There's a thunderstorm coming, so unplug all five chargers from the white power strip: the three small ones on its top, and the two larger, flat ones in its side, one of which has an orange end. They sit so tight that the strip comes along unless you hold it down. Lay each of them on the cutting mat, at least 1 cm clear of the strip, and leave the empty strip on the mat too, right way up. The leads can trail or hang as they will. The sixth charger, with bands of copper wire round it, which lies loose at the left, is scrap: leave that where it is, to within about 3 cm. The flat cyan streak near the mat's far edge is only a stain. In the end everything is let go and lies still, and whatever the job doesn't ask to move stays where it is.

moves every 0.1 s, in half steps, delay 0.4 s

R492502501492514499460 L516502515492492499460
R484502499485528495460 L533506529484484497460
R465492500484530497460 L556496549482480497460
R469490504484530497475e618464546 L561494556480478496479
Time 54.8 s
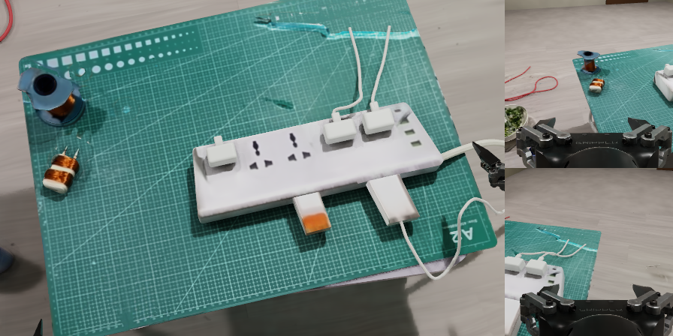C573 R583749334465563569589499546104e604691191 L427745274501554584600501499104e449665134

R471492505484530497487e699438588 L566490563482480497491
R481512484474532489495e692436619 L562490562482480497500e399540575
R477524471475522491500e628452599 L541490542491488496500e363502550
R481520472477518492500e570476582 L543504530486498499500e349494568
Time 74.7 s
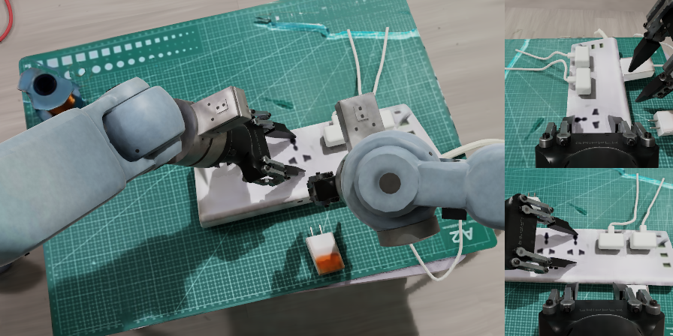C573 R530756314494597521596500529051e618661285 L515766326563575518527501404050e418654263

R502498543500504500500e488484518
R503502539e488486518
R502508535
R503518519
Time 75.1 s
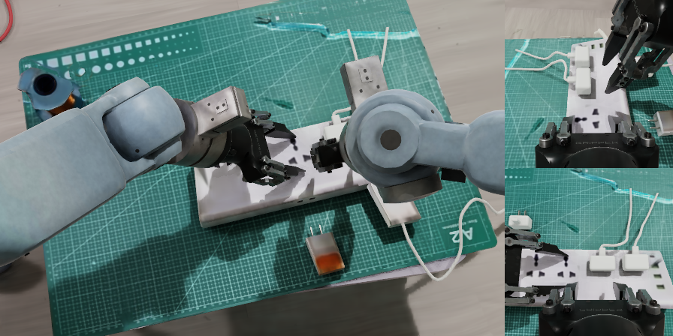C573 R531756325493597522596500528051e617659287 L515766326563575518527501404050e418654263

R502522513
R499516504
R500516498
R498516498
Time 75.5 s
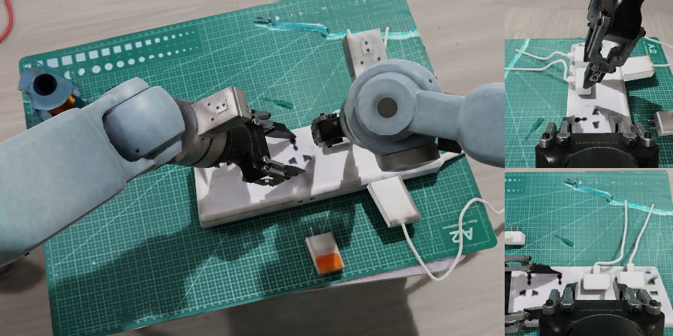C573 R531757333493597522597501526051e615657290 L515766326563575518527501404050e418654263

R499516496e495494507
R499514496e494494509
R498514500
R498510500
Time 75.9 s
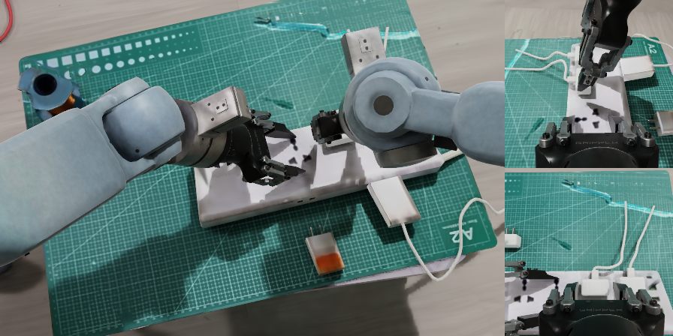C573 R531760334493597522597501526051e614658290 L515766326563575518527501404050e418654263

R500510498
R498512498
R499510496
R498506498
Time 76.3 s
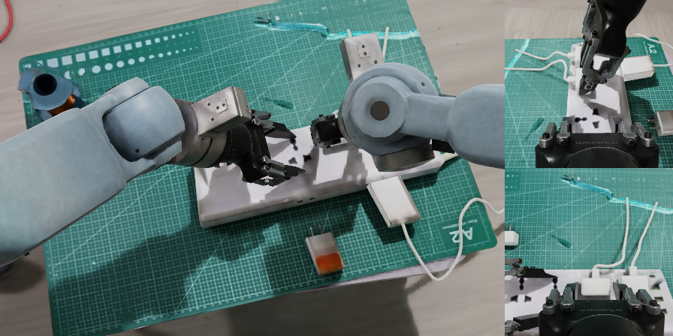C573 R531762334493597522597501526051e613657291 L515766326563575518527501404050e418654263

R498504498
hold
R498502498
R498502498
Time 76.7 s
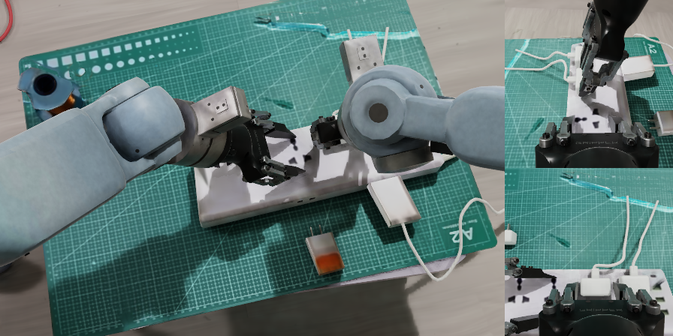C573 R531764334493597522597501526051e613658291 L515766326563575518527501404050e418654263

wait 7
R500500500500500500471 L496508499
R500502500500500500471 L494514499
R500500500500500500480 L492518497
R498500500500500500481 L489522496
R497494504500500500481 L487522494
R496488509 L483522493
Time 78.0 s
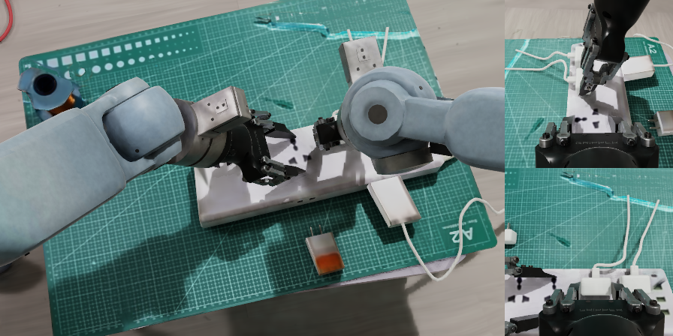C573 R531764334494597522596500526043e613658291 L515766326563575518527501404050e418654263

R497474508 L483522493
R497462506 L485522493
R497450504 L485522493
R498450502e513472508 L483522493
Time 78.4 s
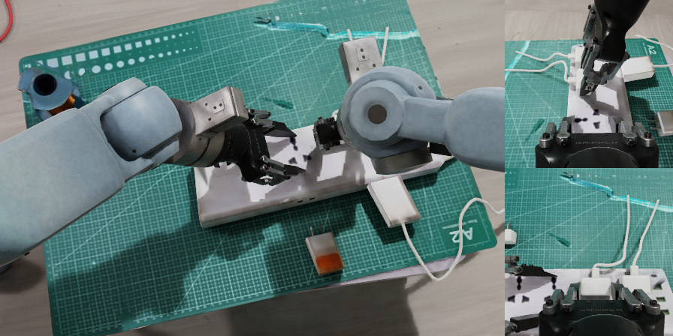C573 R531764334494597522597500526042e613658291 L515766326565574518526501404051e418654263

R494462523509500504490e507478507 L491510496
R493476548518500503490 L498498498
R494494552516500503490
R494502556514500503490
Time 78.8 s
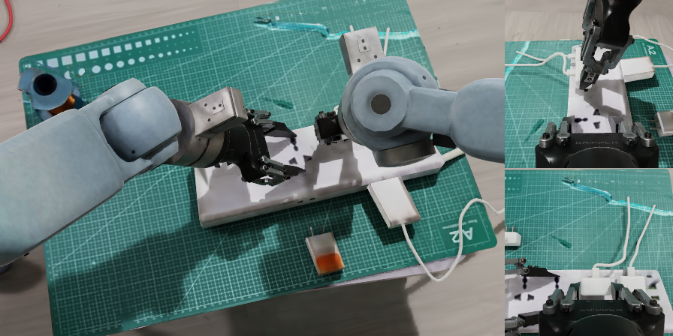C573 R531758334494598521597500526042e614656291 L515766326565574518526501403051e418654263

R492508553514502503490
R493512548514502503490
R497522530508500501490
R501530518
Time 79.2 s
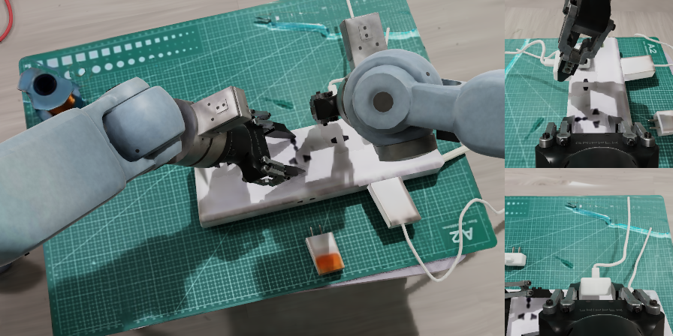C573 R529754342491595531596500527042e614654293 L514766326563575518527501404050e418654263

R502532511
R503530507e491522492
R504526503e494522491
R502522500
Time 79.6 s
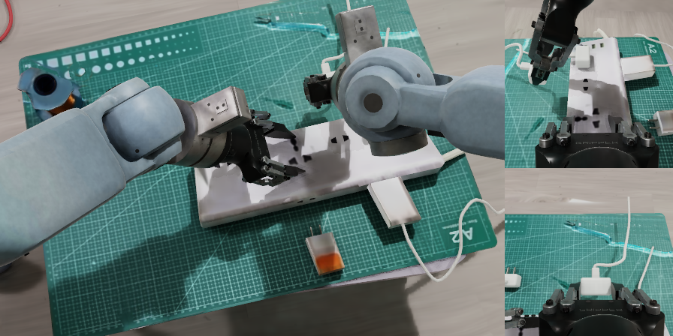C573 R527758351489592538596500526042e611656293 L514766326563575518527501404050e418654263

R501510504
R501510504
R499512504
R500510500
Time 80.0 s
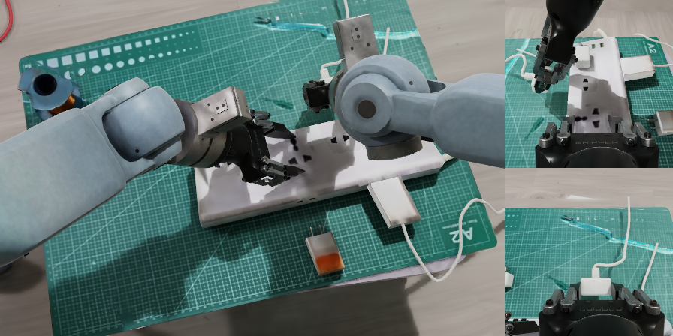C573 R528764351490592538596500526042e609659292 L514766326563575518527501404050e418654263

R502510500
R502510502
R502508500
R502508500
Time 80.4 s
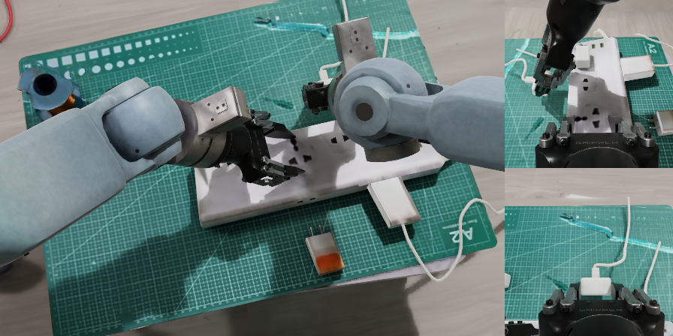C573 R527767352490592538596500526042e608660292 L514766326563575518527501404050e418654263

R500508502
R500506500
hold
hold
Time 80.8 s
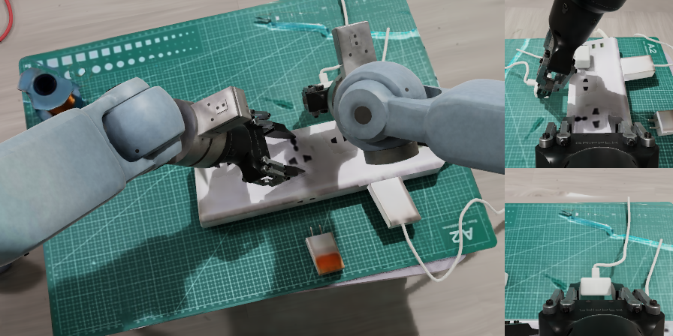C573 R528769352490592538596500526042e608661291 L514766326563575518527501404050e418654263

hold
hold
R502498502500500500514
R502498502500500500512
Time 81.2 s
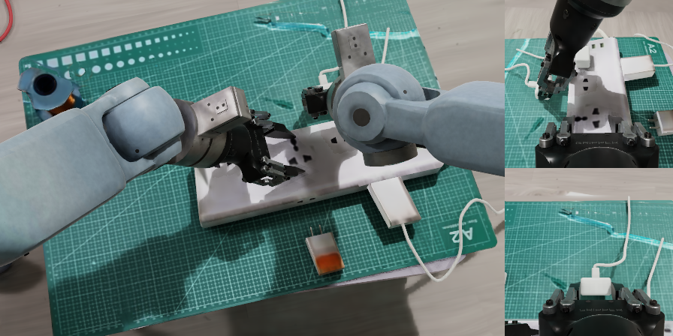C573 R527770351490592538597500526042e607661291 L514766326563575518527501404050e418654263

R502474502496500499509
R502450500492500499500
R508430499492502499500
R516428489492500499500
R529456477492500499500 L506490501
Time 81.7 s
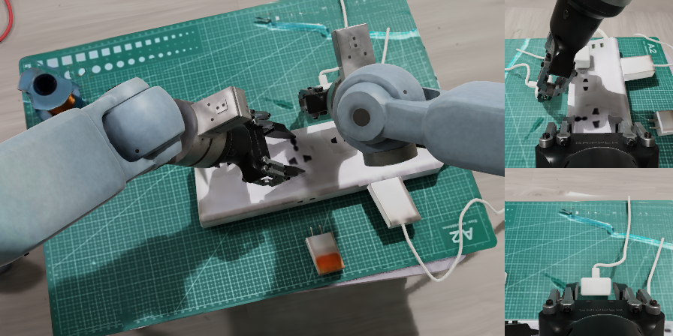C573 R528769351490592537596500526052e608661292 L514766326563575518527501404050e418654263

R538480468492500499500 L514480503
R544496461490500498500 L525480507
R541498465492500499500 L537482511
R534500470492500499500 L542482514
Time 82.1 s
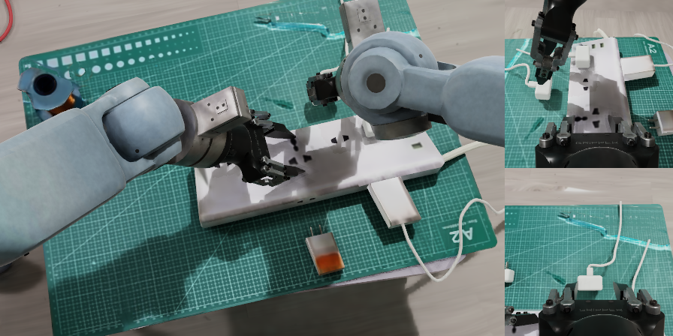C573 R531757349492595532597500526052e612656292 L514766326563576518527501404050e418653263

R530500471492498499500 L540484516
R527506476 L536484517
R524512478496500499500 L536484515
R517518483e506486503 L532486512
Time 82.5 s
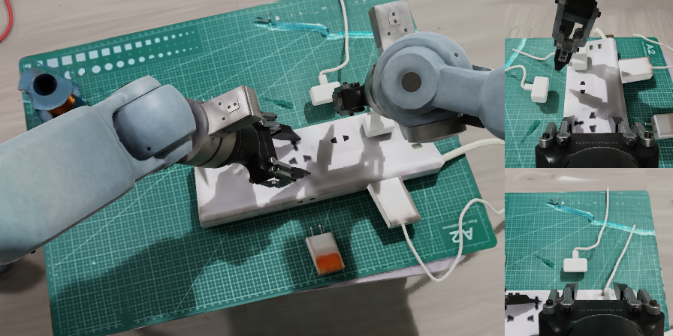C573 R539756343493596526597500525052e619653290 L517765325561577517527500404050e419653264

R510520490e501488506 L532488512
R507512497 L524488511
R504512499 L523488510e507512497
R502514500 L522490512e507512497
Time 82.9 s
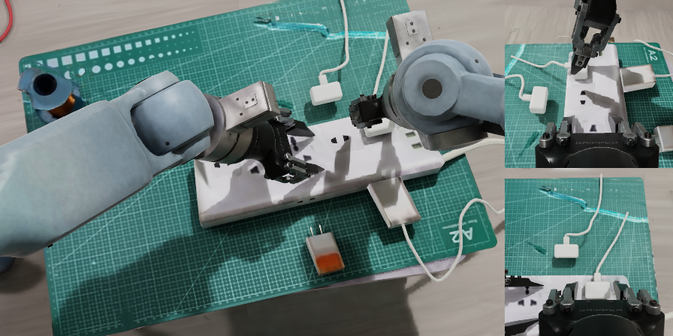C573 R544757338493597523597500526052e623651288 L521765326561577517527500404050e422654266

R502514498 L523488508
R500514498 L519490508
R500514498e492494509 L519494508
R501512496e494490511 L517494505
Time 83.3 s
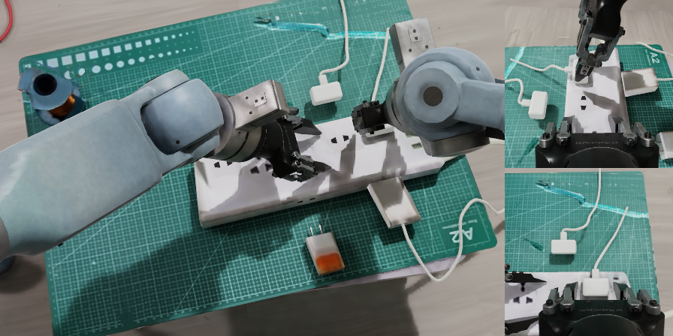C573 R545760338494597523597500526052e623650288 L524765327561577518527501404050e424655267

R502508500 L516498503
R498510502 L514502503
R498508500 L512500502
L508500499
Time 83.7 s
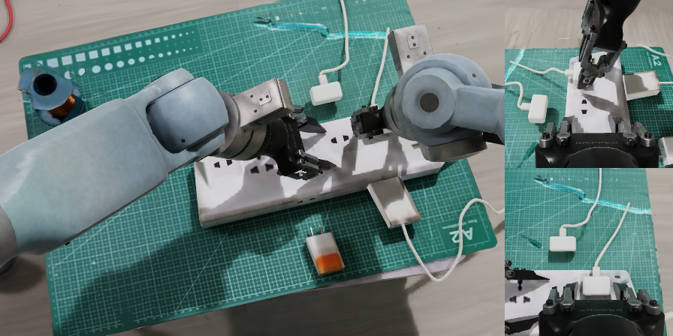C573 R545763337494597523597500526052e622650289 L525766328562577518527501404050e425656267

L506500499
L506500499
L508500499
L508500499
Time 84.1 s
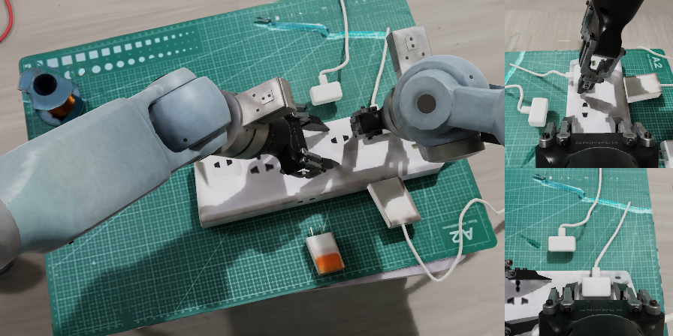C573 R545764338494597523597500526052e621650290 L526766328562576518527501404050e425657267

L506500499
L506500499
L506500499
L506500499
L506500499
L506500499
L506500499
R502500500500500500466 L500508498
R504500501500500500467 L494514499
R504500501500500500477 L492518499
R502500500500500500480 L489522496
R501494506500500500480 L487522495
R498488510500500500480 L485520493
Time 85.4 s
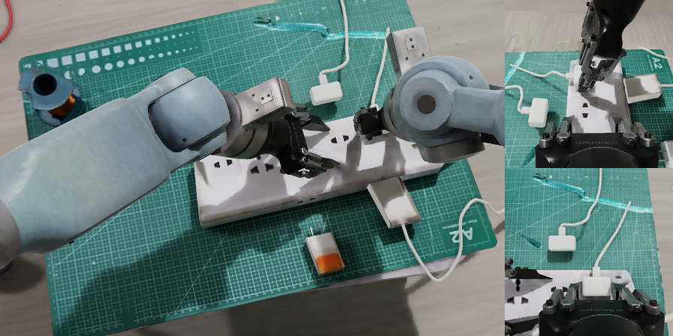C573 R545764337494597523597500526041e621650290 L526766329563575518527501404050e425657267

R501474508 L485520493
R501462506e507474507 L485520493
R501450504e511470506 L485520493
R501452504 L485520495
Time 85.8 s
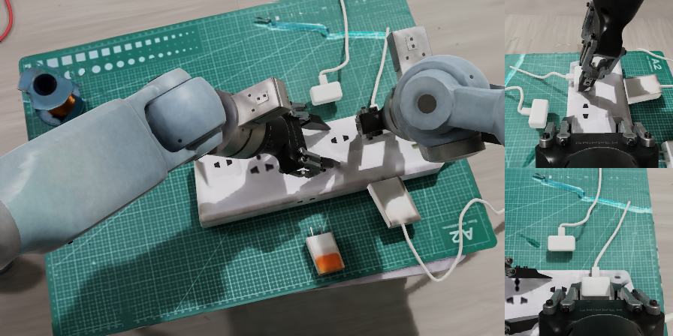C573 R545764338494597522597500526040e621649290 L527766329565574518526501403050e425657267

R498464522508500501490 L492508497
R496476544515500505490 L500496500
R496490554517500505490
R500500557516502503490
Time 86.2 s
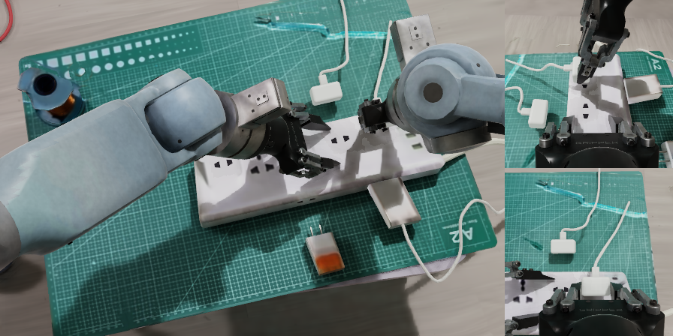C573 R545758338494597522597500526040e622646291 L527766329565574518526501403050e425657267

R499510551514502503490
R496514542511500504490
R501524529506500501490
R503530519
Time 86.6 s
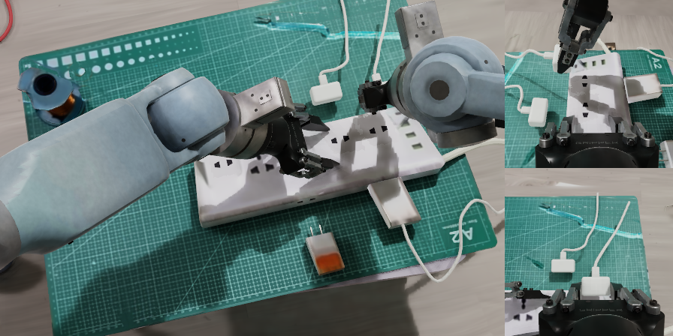C573 R544754346491594532597500526040e623645290 L526766328563576518527501404050e425657267

R501530508
R505528505e493522495
R504526503e495522493
R500522502
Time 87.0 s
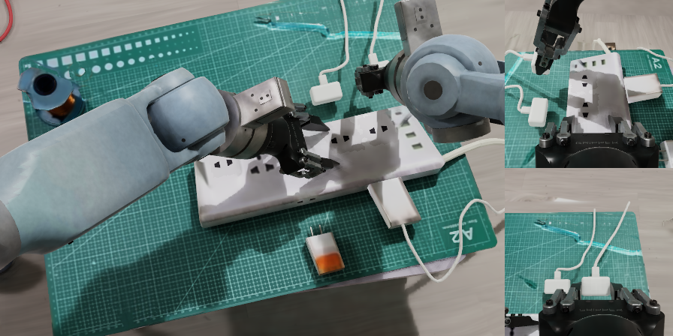C573 R543758354490592538597500526040e621647291 L526766328563576518527501404050e425657267

R499510504
R500508502
R500510502
R498510502
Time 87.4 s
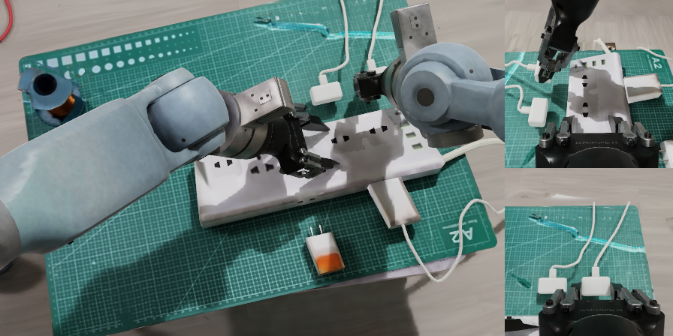C573 R544764354490592538597500526040e619651291 L526766328563576518527501404050e425657267

R500510502
R502512502
R502512500
R502512500
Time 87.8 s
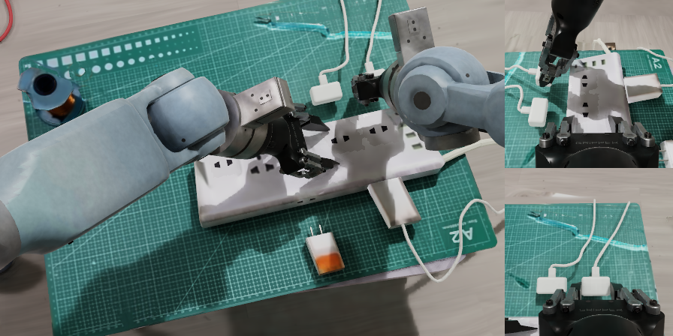C573 R544766355490592538597500526040e618652290 L526766328563576518527501404050e425657267

R500506502
hold
hold
hold
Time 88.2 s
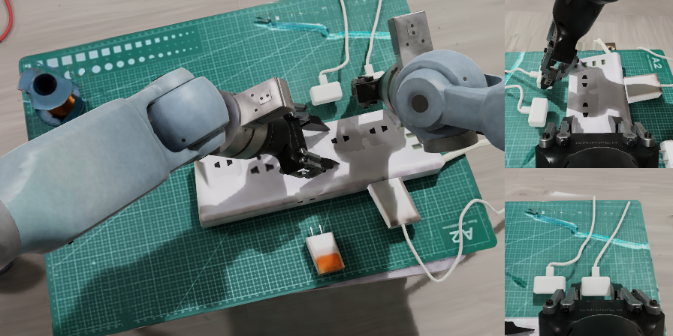C573 R544769355490592538597500526040e617653290 L526766328563576518527501404050e425657267

hold
R498498500500500500518
R498498500500500500518
R500474498498498500514
R501450496496496499500
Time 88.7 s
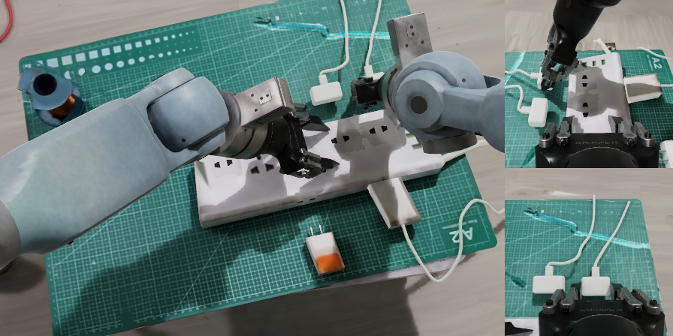C573 R544770355490592538597500526040e617654290 L526766328563576518527501404050e425657267

R505452474496494499500
R506468446494492499500
R506482432490492498500
R508490432492492497500
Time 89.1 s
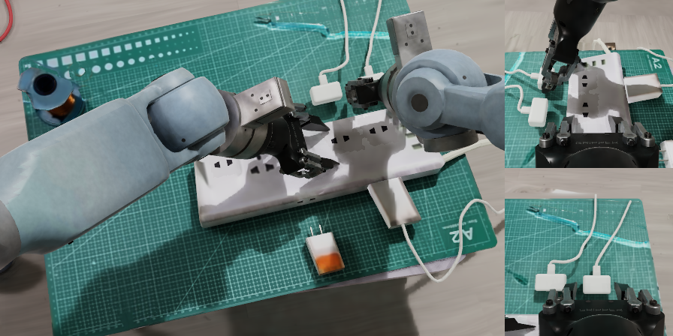C573 R544767354490593537596499527055e618652290 L526766328563576518527501404050e425657267

R509496428494492497500
R508502432492492499500
R510502433492494499500
R513500429492494497500e525502476
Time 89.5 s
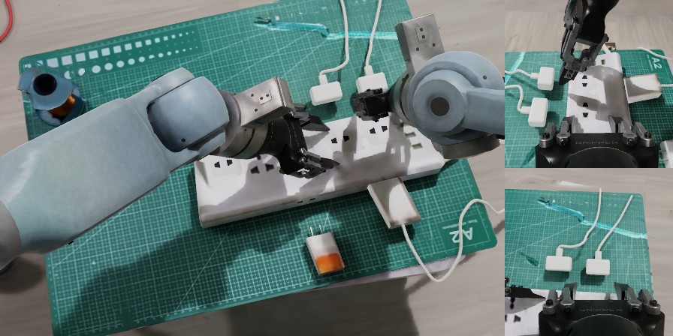C573 R545760345490594532595500532055e624648288 L526766328563576518527501404050e425657267

R508502447494494499500e518502481
R504498454496496501500
R509498449494496499500
R509502441492494497500
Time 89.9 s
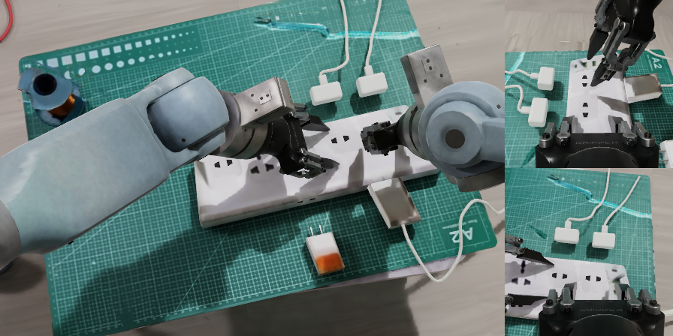C573 R548760332490596527593499536055e628647285 L526766328563576518527501404050e425657267

R508502445494494497500
R509502451496494499500
R510504455496496499500
R507510465496498499500
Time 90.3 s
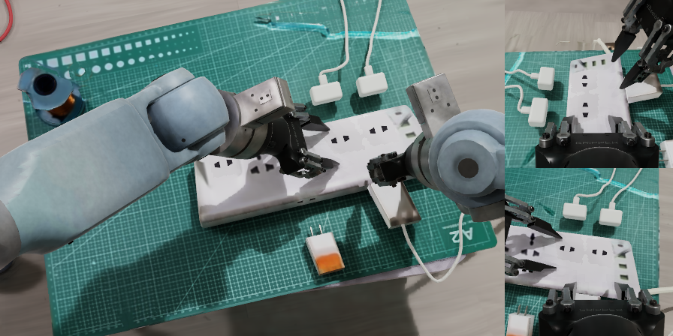C573 R549760322490597523592500540055e631646282 L526766328563576518527501404050e425657267

R505518472
R505524483
R504524491
R503516496
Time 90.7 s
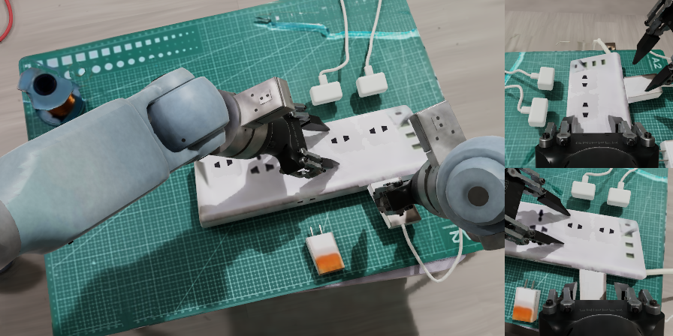C573 R550760313490597520590500543055e633646280 L526766328563576518527501404050e425657267

R502514498
R500516498
R502514498
R502512498
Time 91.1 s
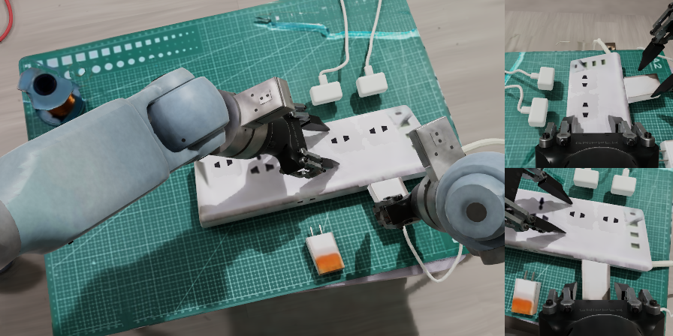C573 R551764310490597520590501543055e633648280 L526766328563576518527501404050e425657267

R502514498
R501512496
R503510496
R500512498e492500509
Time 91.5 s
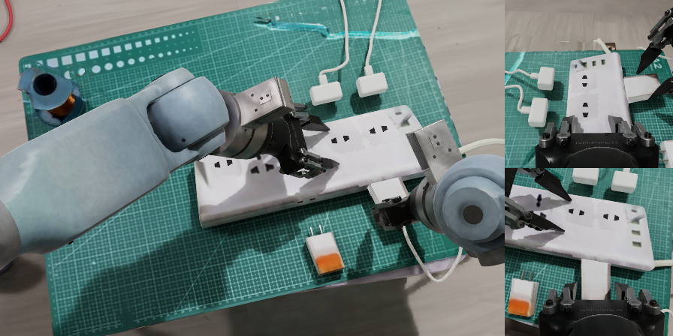C573 R551767310490597520590501543055e632649280 L526766328563576518527501404050e425657267

R502510498e495498507
R502504500
hold
hold
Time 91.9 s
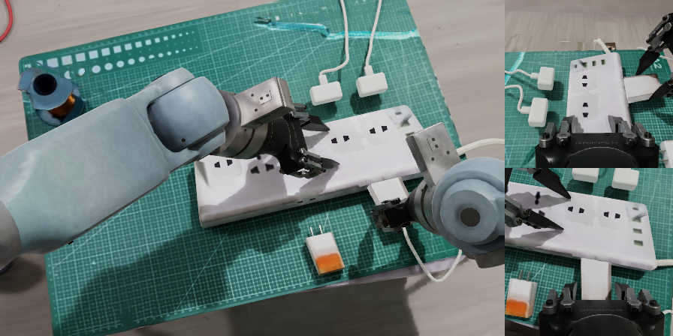C573 R551769310490597520590501543055e632649280 L526766328563576518527501404050e425657267

hold
R500500500498500500466 L496506499
R500500498498500500466 L494514501
R500500500500500498476 L490518500
R500498500500500500480 L488522500
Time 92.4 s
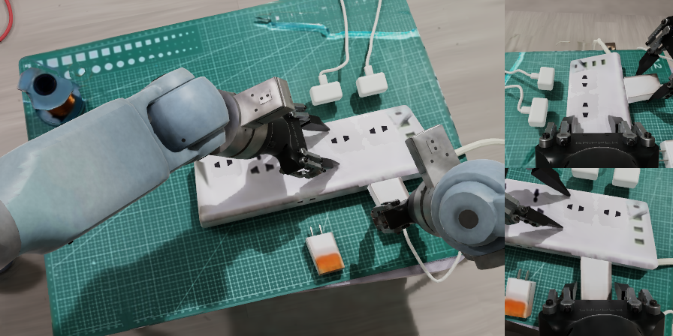C573 R551770310490598520590500543055e631649281 L526766328563576518527501404050e425657267

R502502488500500500480 L484520499
R506506477500500500480 L482520499
R510506469 L482520497
R513508462 L482520497
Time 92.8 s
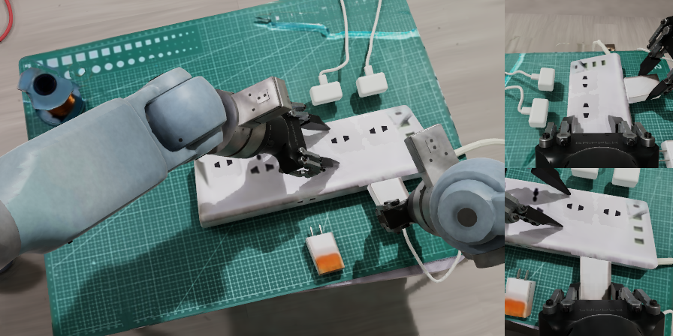C573 R551770310491598519590500543042e631649281 L526766329564575518526501403050e425657267

R516510456 L482520497
R519510453494498497490 L482520499
R519510455494498497490 L482520499
R515506474 L482520499
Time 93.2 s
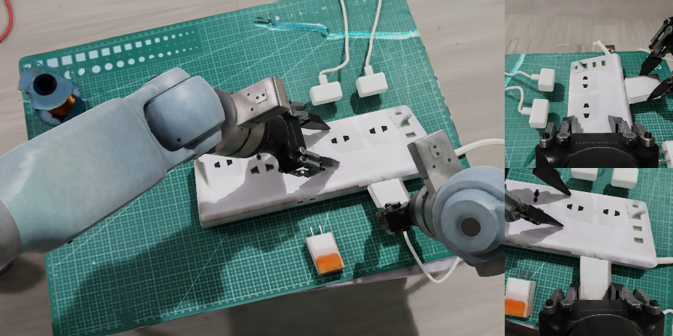C573 R551770310490597522590500543043e632649280 L526766329565574518526501403050e426657267

R511504486 L482520499
R511506486 L482520499
R508506489 L486514497
R507504493 L490510498
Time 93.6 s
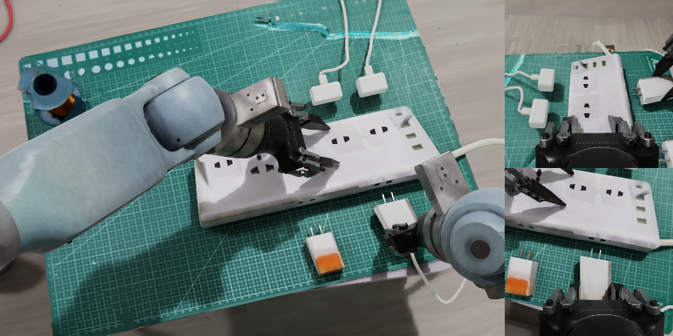C573 R553771303490598520590501544043e634649278 L526766329565574518526501403050e425657267

R507504495 L492506499
R507504495 L496502497
R507504497 L500498498
R507504497
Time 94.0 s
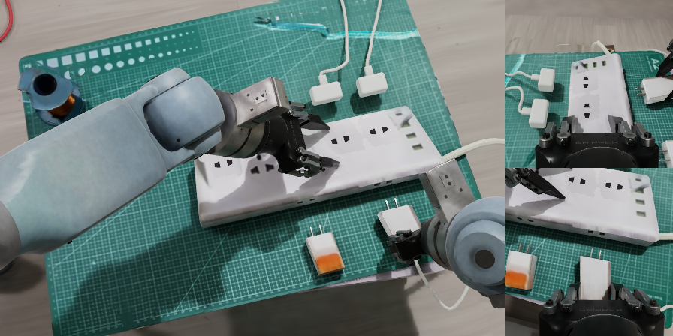C573 R554772301490598520590500544043e634649278 L526766329565574518526501403050e425657267

R506502499
R506502499
R506502499
R506502499
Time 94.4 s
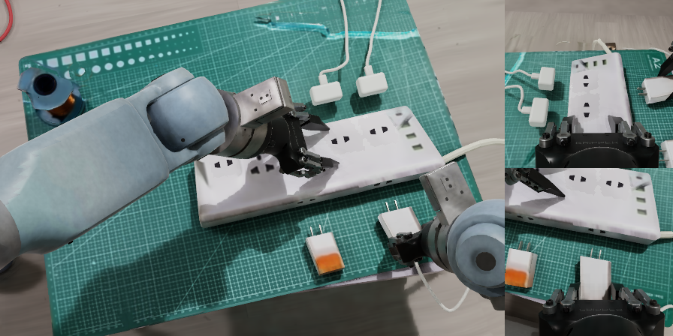C573 R555772300490598520590501544043e634649277 L526766329563575518527501404050e425657267

R504500499
hold
hold
hold
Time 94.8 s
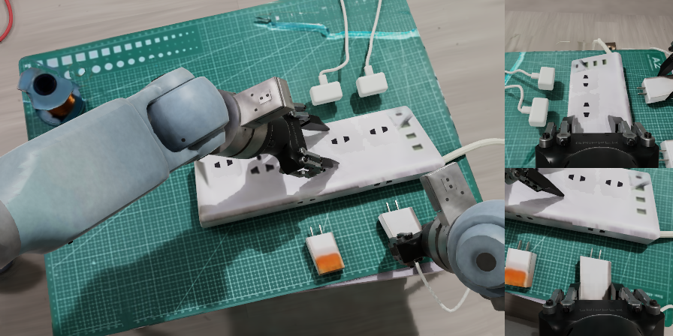C573 R555772300490598520590501544043e634649277 L526766329563576518527501404050e425657267

hold
R500500500500500500540 L490480498500498500540
R500498500500500500540 L480462496500498500540
R500474500500500500540 L482440499503500496540
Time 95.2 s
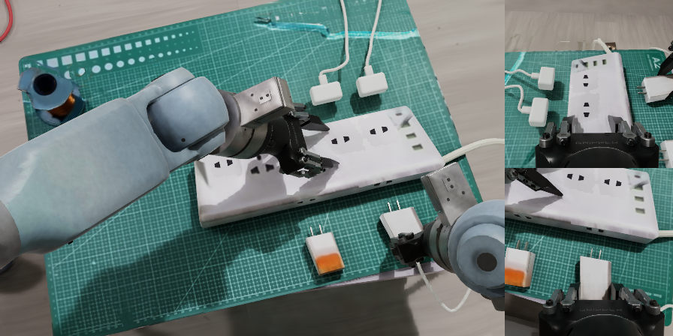C573 R555772300490598520590500544043e635649277 L526766329563576518527501404050e425657267

R498450500500500500536 L489426502503502494523
R493422505500500502523 L487422504503502494511
R491408504502500502512 L487420506
R491414506 L489426504
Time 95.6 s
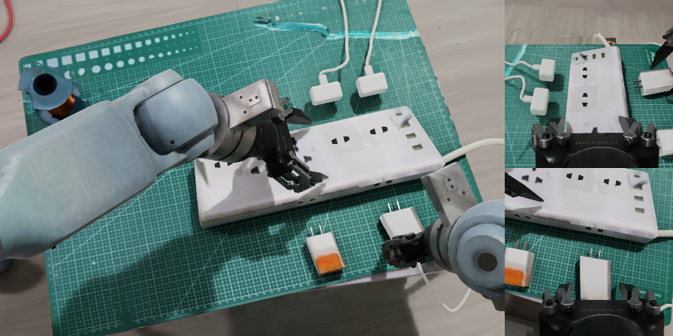C573 R556772300491598519590500543074e635648277 L521763327561577518528500404086e421655265

R490426500 L491430502e471480480
R493456503e512490488 L501452504e484494487
R493484505e506502491 L513470508
L516484503
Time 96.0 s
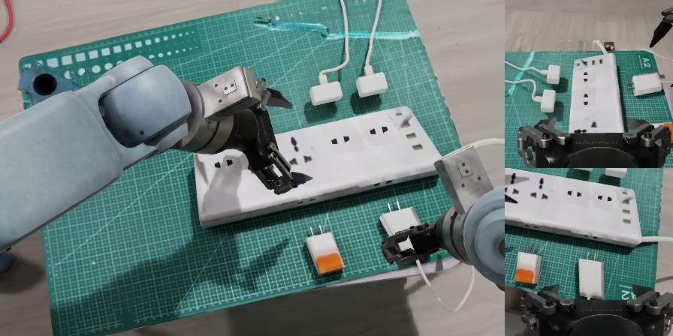C573 R557757300492598519590500543103e639642275 L515752326561577518528500404102e413648262

R497498504 L516484503
R497498506 L515484505
R497498504 L513486505
L509490504
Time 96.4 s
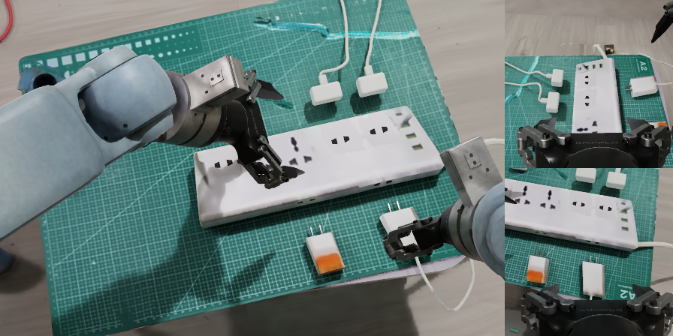C573 R556750300491598519590500543103e641640273 L513746326562577518528501404102e410646260

L508494501
L506496501
L502498500
hold
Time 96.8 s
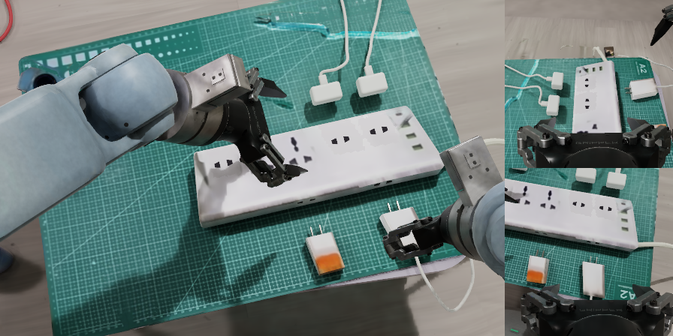C573 R556750300491598519590500543103e641640273 L514745326562576519527501404102e410646260

hold
hold
hold
hold
